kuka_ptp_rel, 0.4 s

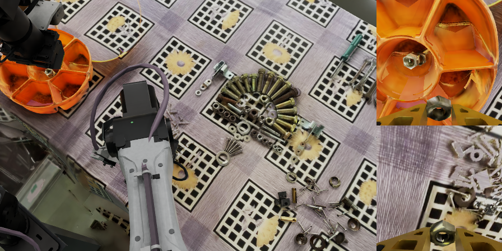R joints 49 115 89 -60 0 -59, 255 70 62, 4 5 -100, 95 32 5, 17. L joints 26 93 74 -62 1 -1, 289 373 121, 14 6 -99, 46 -89 1, 17. Camera 154 -91 749, 29 23 -93, 61 -79 0

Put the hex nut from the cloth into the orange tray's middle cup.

R: PTP_REL {A1 2.02, A2 -0.48, A3 -1.12, A4 0.90, A5 -0.08, A6 0.34}
R: GRIP(11.0)
L: PTP_REL {A1 2.79, A2 0.61, A3 0.64, A4 -0.14, A5 0.05, A6 -0.15}
L: GRIP(10.8)
